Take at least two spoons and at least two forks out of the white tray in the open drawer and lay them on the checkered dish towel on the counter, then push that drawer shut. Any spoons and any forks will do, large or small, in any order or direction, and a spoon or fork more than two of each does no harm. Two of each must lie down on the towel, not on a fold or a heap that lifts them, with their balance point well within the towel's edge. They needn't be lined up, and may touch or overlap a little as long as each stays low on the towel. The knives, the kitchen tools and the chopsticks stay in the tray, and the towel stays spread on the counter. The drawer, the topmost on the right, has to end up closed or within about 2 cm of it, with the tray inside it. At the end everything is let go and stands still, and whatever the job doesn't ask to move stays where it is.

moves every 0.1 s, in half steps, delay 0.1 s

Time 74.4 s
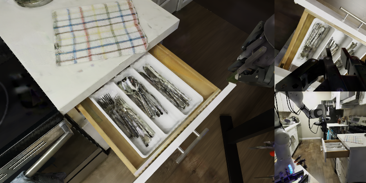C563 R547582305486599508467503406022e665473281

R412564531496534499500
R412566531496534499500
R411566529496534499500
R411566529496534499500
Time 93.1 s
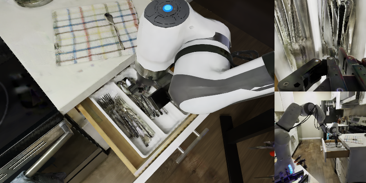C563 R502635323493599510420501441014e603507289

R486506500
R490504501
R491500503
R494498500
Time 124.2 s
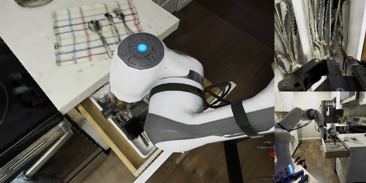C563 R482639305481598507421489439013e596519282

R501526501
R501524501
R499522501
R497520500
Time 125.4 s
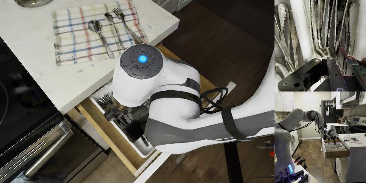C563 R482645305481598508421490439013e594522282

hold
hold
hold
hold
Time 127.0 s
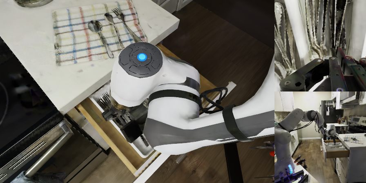C563 R480641304480598508421488439007e595520282

R592400485
R606412502501500493493
R612422513501502493493
R592444513501500493493
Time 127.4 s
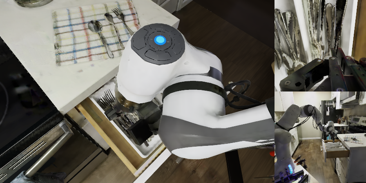C563 R486629301479598507421487440007e601509280

R571464509503498494493
R552480505504496496493
R540488503504496496493
R533490504504496496493
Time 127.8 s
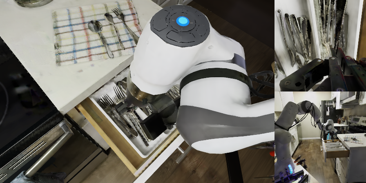C563 R493624302480598506420488441007e606502280

R528488506506496497493
R523488506
R517488503
R510492501
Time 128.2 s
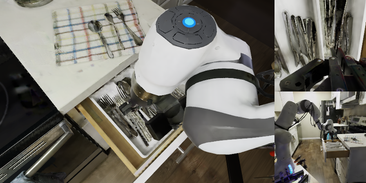C563 R496624302482598508421490440007e607501280

R503498500
hold
R496504501
R493504501
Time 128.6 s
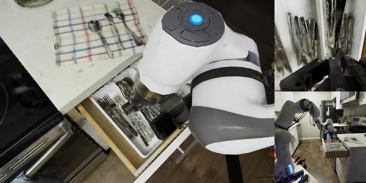C563 R497623302482598508421490439007e609499279

R493504501
R493504501
R493504501
R493504501
R493504501
R494504500
R497464500500502503493
R499422501497504506493
R499378504497508508493
R501346507496510510493
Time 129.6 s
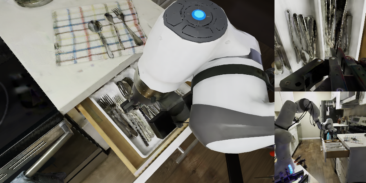C563 R495619303479597508421488440007e610498280

R500358520496512507493
R497382531494512506493
R483424545494512503493
R469458556494512503493
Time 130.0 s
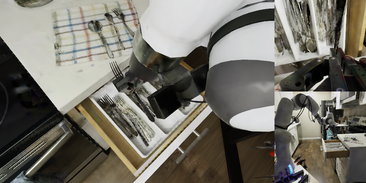C563 R492599307472596509420482442007e616492281

R454484562493512501493
R443498565493510501493
R435506565493508501493
R430510563493506501493
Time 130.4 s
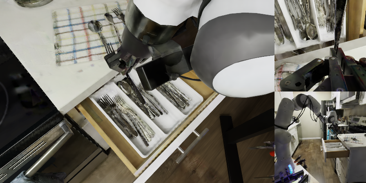C563 R487594317470595510418479447007e615493283

R427510563491506503493
R426508562491504503493
R425506563491504506493
R423504562491504506493
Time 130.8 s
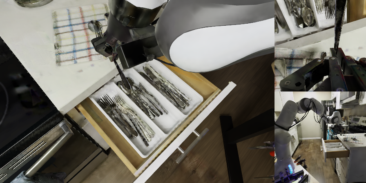C563 R478595328467594511416477450007e608500287

R425504560490504504493
R423504559490504504493
R440504539491502503493
R443508534491502503493
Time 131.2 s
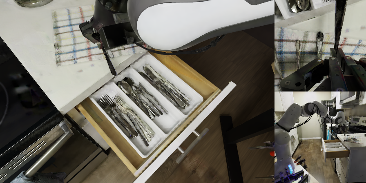C563 R470595339465593512416474453007e602509292

R449510528489502503493
R450510527489502503493
R460508522489500503493
R467512518490500501493
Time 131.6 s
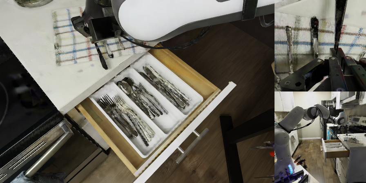C563 R464597344464592512415473454007e598517296

R473516510490500501493
R477516506492498500493
R480516503492498500493
R482514501492498500493
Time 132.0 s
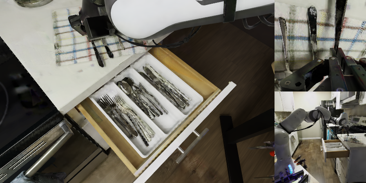C563 R461599347463592513415472454007e596523298

R483514503489500500493
R484512504489500500493
R486510503489500500493
R489506500490500501493
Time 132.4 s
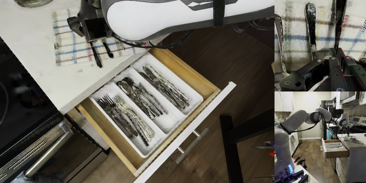C563 R459601349463592513415472454007e594527299

R493504496492498500493
R496504493490498499493
R497504491490498499493
R499504493490498499493
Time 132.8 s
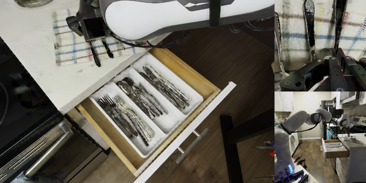C563 R458601349462592513416472454007e594528300

R499502493490500499493
R499502496492500500493
hold
hold
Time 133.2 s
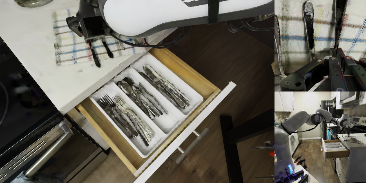C563 R458602349463592509415471456007e594530301

hold
hold
hold
hold
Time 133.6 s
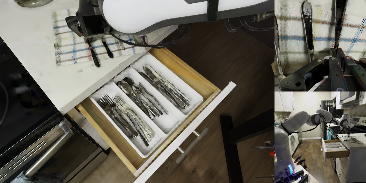C563 R458602349463592508416470456007e594530301

hold
hold
R503500500501500499515
R503500500501500499515
R503498500501500499514
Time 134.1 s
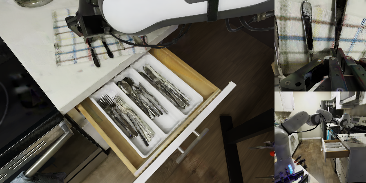C563 R458602348463592508416470456012e594530301

R503496500501500499505
R517478486501498499478
R530458473503498497478
R554460455503496494481
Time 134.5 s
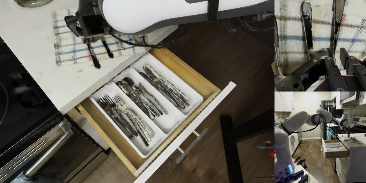C563 R458601348462592508416470455014e594529301

R577468441504494490491
R595482437506492489500
R606492437509492489500
R611498438509492489500
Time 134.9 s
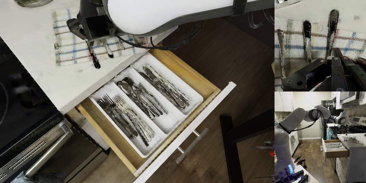C563 R463597340465594507417472452000e597519296

R615502440509492489500
R616502438507492490500
R615502440509492492500
R615502440509492492500
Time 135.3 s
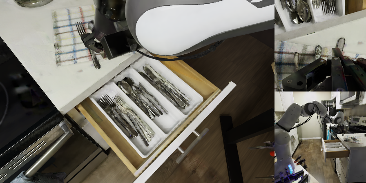C563 R474598330470595507417478448000e603507290

R614504438507492493500
R611506438507494493500
R609508440507494496500
R608510441507496496500
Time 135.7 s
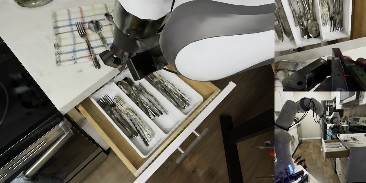C563 R486599320475597507419483443000e610498286

R605510441507496496500
R605510441506498497500
R602510441506498497500
R601512440504498499500
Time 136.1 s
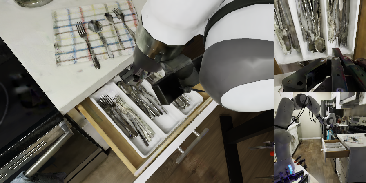C563 R497602311479597508421488440000e617491282

R599512441506498500500
R598512440506496500500
R598512440506496500500
R598510440504496499500
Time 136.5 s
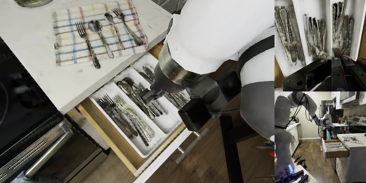C563 R509606301482598509422491438000e623487279

R597510441504498499500
R595510443504498499500
R594510441504496501500
R592510440504496501500
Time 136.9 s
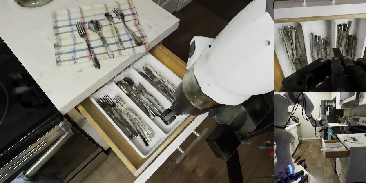C563 R520609292485598511424495435000e629483277

R592510440503496500500
R592512440503496500500
R589512440
R587522443501496501500
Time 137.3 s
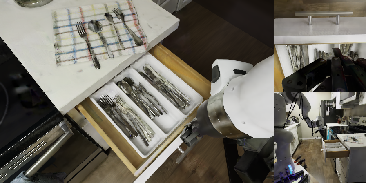C563 R531612283488599512426499433000e634480276

R584532443
R572550451500496503500
R561566459
R543580472
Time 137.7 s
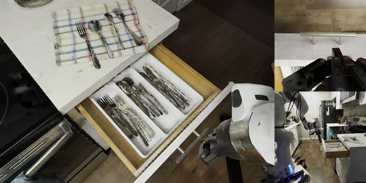C563 R541618275490599513427501431000e636479274

R528590483
R516570490
R507568493
R504560493
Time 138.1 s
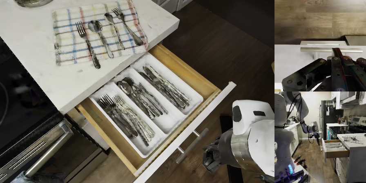C563 R545629273490599513428501431000e632482272

R501556493
R500544492
R499538493
R497532491
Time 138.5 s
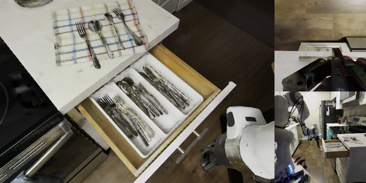C563 R546637273490599513428501431000e626486270

R496528490
R496526490
R497524491
R497524491
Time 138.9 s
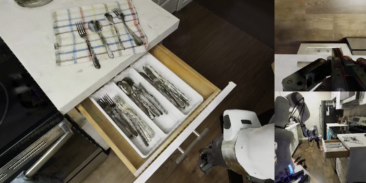C563 R546641273490599513428501431000e623488269

R497524491
R497520491
R497514491
R497508491
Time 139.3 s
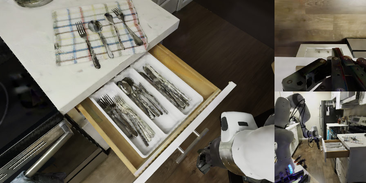C563 R546644273490599513428501431000e621489268

R497504491
R497502491
R499502493
R501502496
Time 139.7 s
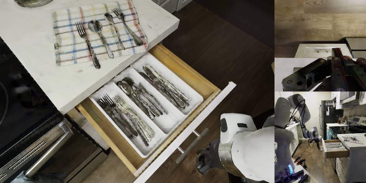C563 R545645272488599513427500431000e620490268

hold
R504500501
R504498504
R504498504
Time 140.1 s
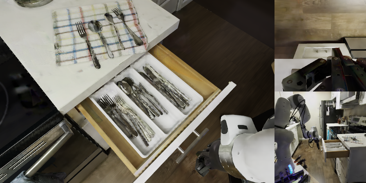C563 R545645272487598512427499431000e620490268

R504498504
R504498501
R503498500
R503496500
R501496499
R500496500
R491496508
R483496520
R474496528
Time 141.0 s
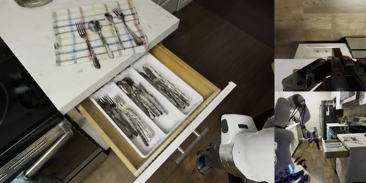C563 R545645272488598513427500432000e620490268

R466496534
R453498544501498499500
R446502548503498500500
R437506556506498500500
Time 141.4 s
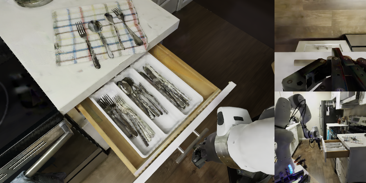C563 R542644276486598513427499432000e619491269

R425508569507498501500
R415508579507498501500
R410508586508498503500
R409508587508500503500
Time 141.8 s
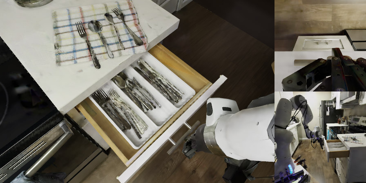C563 R536644284484598515427499431000e616493271

R409510587508500503500
R412510584508498503500
R415512582508498503500
R416512580507498501500
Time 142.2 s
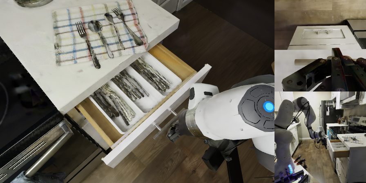C563 R525644295481596518427498432000e611497274

R416514577507498501500
R418514579507498501500
R419516577507498501500
R419516577507500501500
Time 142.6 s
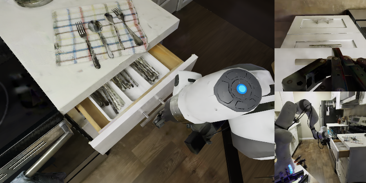C563 R515643305478595521427498431000e607501277

R419516577507500501500
R419516577508500500500
R423518573507498499500
R439518555
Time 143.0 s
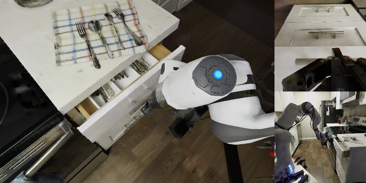C563 R505643315475593525427498432000e603506280

R446520548504500499500
R453520538
R460520531
R464520529
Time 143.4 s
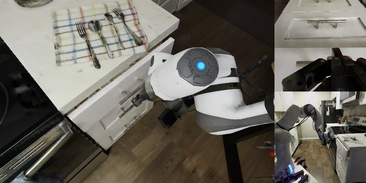C563 R499643322473592528427499431000e600511282

R469520528
R472520522
R476520515
R479520510496500496500
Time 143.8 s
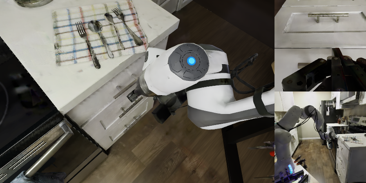C563 R495643327473592529427500431000e599513284

R479520510496500496500
R480520511496500496500
R480520511494500494500
R484520507494500494500
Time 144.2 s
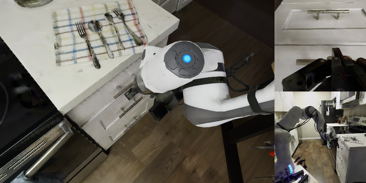C563 R493643328472591530427500431000e598515285

R487520504494500494500
R492520500494500494500
R492518500494500494500
R492518500494500494500
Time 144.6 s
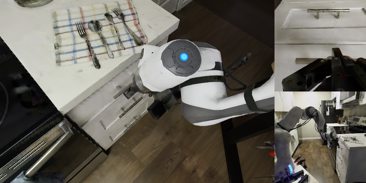C563 R492643329473592529427500431000e597515285

R492518500494500494500
R492516500
R494512500
R497508500
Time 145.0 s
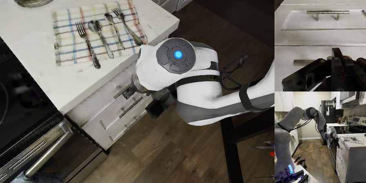C563 R492645329474593527427500431000e597517287

hold
hold
R501496499
R501496499
